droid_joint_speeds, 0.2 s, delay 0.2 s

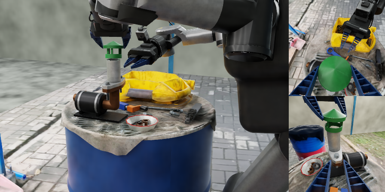R joints -55 -57 47 -59 27 -71 -8, 473 -102 170, 10 97 -21, 100 -10 0, 27. L joints -96 64 -69 -93 -66 -49 -72, 477 2 260, 29 -66 -70, -91 -41 0, 70. Camera -121 973 430, 42 -86 -29, -90 -44 0

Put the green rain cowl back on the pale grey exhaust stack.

[0.00, 0.00, 0.00, 0.00, 0.00, 0.00, 0.00, 0.72, 0.17, 0.16, 0.02, -0.24, -0.04, 0.28, 0.04, 0.71]
